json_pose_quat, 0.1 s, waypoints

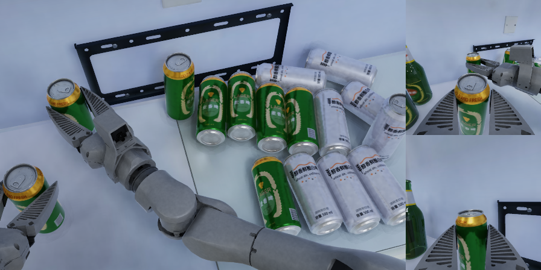R 561 361 134, 66 75 -5, 75 -67 -3, 69. L 355 366 155, 91 0 -40, 0 -100 0, 74. Camera 24 36 826, 57 6 -82, 10 -100 0
{"right": {"position": [0.561, 0.361, 0.134], "rotation": [0.290, -0.667, -0.288, -0.623], "gripper": 0.069}, "left": {"position": [0.355, 0.366, 0.155], "rotation": [0.000, 0.838, 0.000, 0.546], "gripper": 0.074}}

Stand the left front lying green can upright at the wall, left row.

{"right": {"position": [0.571, 0.370, 0.132], "rotation": [0.291, -0.666, -0.286, -0.625], "gripper": 0.029}, "left": {"position": [0.356, 0.366, 0.156], "rotation": [0.006, 0.837, 0.000, 0.548], "gripper": 0.033}}
